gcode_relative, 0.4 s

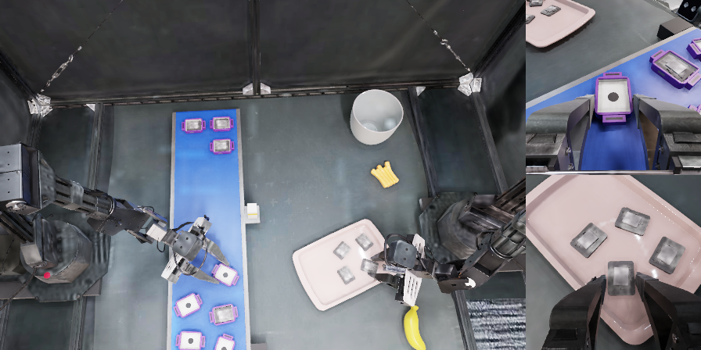R -65 -246 16, 25 68 -69, 93 -37 -2, 28. L -61 108 45, -46 -72 -51, -85 53 0, 37. Camera -238 21 1019, 39 -2 -92, -6 -100 0

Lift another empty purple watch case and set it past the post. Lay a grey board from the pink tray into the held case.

T1 G91 G1 X1.3 Y-1.3 Z49.6 A6.0 B0.7 C4.9 S22.0
T2 G91 G1 X5.6 Y-0.5 Z38.6 A-0.4 B-0.2 C6.6 S26.3
